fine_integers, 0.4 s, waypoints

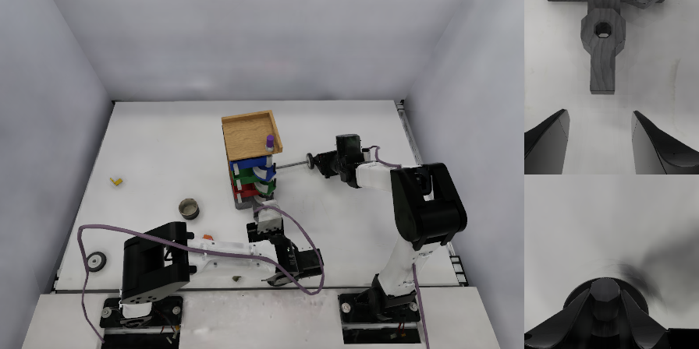R 448 -196 40, 70 10 -71, -69 -17 -70, 17. L 184 -7 76, 85 17 -50, 20 -98 0, 40. Camera -109 9 852, 53 -2 -85, -2 -100 1
44812,-19607,3955,-19344,15575,-6997,1668,18395,-709,7590,-26213,-2693,-15223,4008

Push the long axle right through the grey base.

44807,-19617,3947,-19343,15579,-7001,0,19722,-957,5953,-26099,-2682,-15400,3955
